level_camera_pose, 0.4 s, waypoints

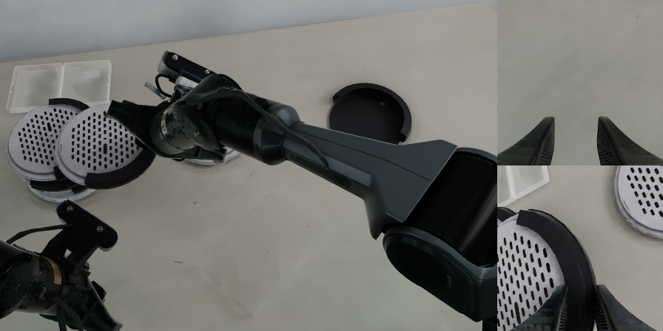R -136 565 376, -44 81 38, 85 52 -12, 22. L -214 613 163, 6 98 17, 82 5 -56, 33. Camera 709, 0 86 51, 100 0 0
R466641344456581538585552488022 L446653291506598517582505444033

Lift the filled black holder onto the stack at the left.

R450641349456580541584553486000
